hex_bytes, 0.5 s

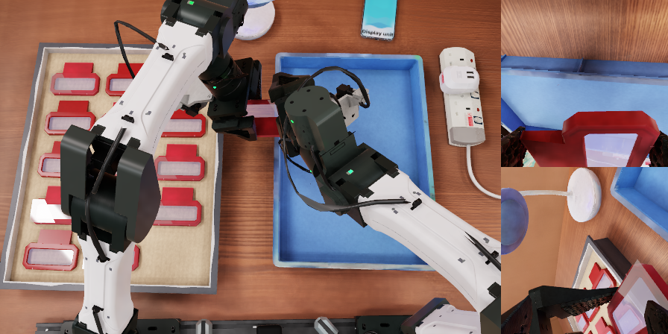R 46 706 340, -30 55 78, 22 84 -50, 70. L -2 752 327, 41 89 -19, 13 15 98, 71. Camera 888, -1 95 30, 100 1 0

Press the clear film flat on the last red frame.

9087FA77C80287385E45F80080181080C80A7FD666
